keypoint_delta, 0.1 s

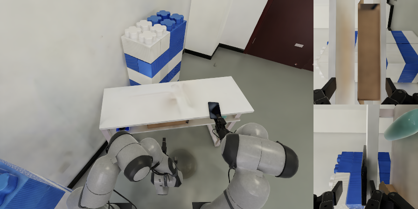R 428 933 630, -12 -2 99, 2 100 2, 53. L 41 1057 510, 6 0 100, 0 100 0, 88. Camera 1706, -1 78 63, 100 1 0

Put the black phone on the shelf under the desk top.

R500508516501511501498502497 L500500500500505500500496500
